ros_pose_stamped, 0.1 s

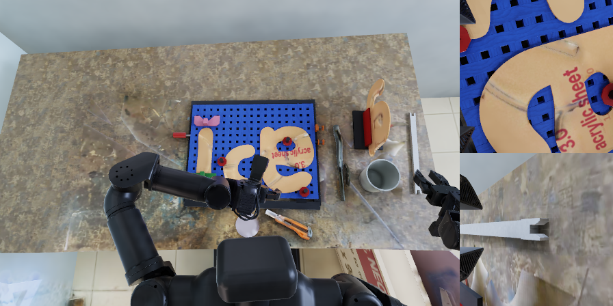R 366 -640 57, 71 -7 -70, 10 100 0, 43. L 320 -40 72, 28 -21 -94, -33 -94 11, 103. Camera 145 -14 1127, 28 9 -95, 1 -100 -9
right_pose: {position: {x: 0.3660, y: -0.6398, z: 0.0573}, orientation: {x: 0.046, y: 0.922, z: -0.020, w: 0.385}}
right_gripper: {position: 0.0427}
left_pose: {position: {x: 0.3204, y: -0.0397, z: 0.0718}, orientation: {x: 0.971, y: -0.157, z: 0.158, w: 0.085}}
left_gripper: {position: 0.1030}

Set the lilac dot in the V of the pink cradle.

right_pose: {position: {x: 0.3658, y: -0.6398, z: 0.0571}, orientation: {x: 0.046, y: 0.921, z: -0.020, w: 0.385}}
right_gripper: {position: 0.0418}
left_pose: {position: {x: 0.2997, y: -0.0276, z: 0.0723}, orientation: {x: 0.950, y: -0.225, z: 0.192, w: 0.104}}
left_gripper: {position: 0.1027}
